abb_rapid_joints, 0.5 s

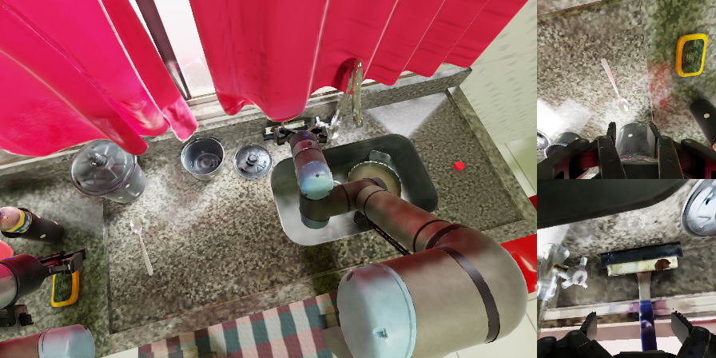R joints 89 -57 110 -201 -98 7, 742 -225 146, 83 -15 -54, 19 98 2, 88. L joints 89 -101 120 -131 -98 8, 481 389 251, 37 -14 -92, 19 98 -7, 42. Camera 289 -16 919, 36 -9 -93, -25 -97 0
T_ROB_R: MoveAbsJ [88.9,-57.1,110.4,-201.2,-98.1,6.8], vmax, fine, tool0;
T_ROB_R: g_MoveTo 87.6;
T_ROB_L: MoveAbsJ [88.5,-101.5,119.6,-130.7,-97.7,7.9], vmax, fine, tool0;
T_ROB_L: g_MoveTo 41.7;

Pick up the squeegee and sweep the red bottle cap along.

T_ROB_R: MoveAbsJ [86.0,-48.5,108.0,-219.2,-86.7,1.7], vmax, fine, tool0;
T_ROB_L: g_MoveTo 42.3;
